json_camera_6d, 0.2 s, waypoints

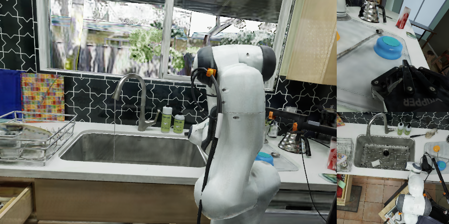R 409 233 1017, 90 40 19, 22 -4 -97, 0. Camera 473, 10 -97 -24
{"arm": {"position": [0.409, 0.233, 1.017], "rotation": [0.384, -0.914, 0.127, 0.223, -0.041, -0.974], "gripper": 0.000}}

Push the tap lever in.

{"arm": {"position": [0.341, 0.194, 1.020], "rotation": [0.341, -0.929, 0.141, 0.376, -0.003, -0.927], "gripper": 0.000}}
